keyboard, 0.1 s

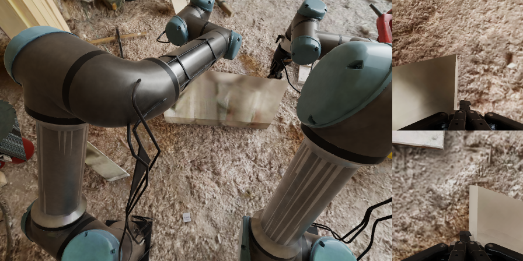R 309 721 547, -10 99 -5, -17 -7 -98, 0. L -66 719 613, -27 96 -2, 15 6 99, 0. Camera 764, -1 92 39, 100 1 0

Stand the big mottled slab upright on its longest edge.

R> a1 s4 x1 L> a1 s4
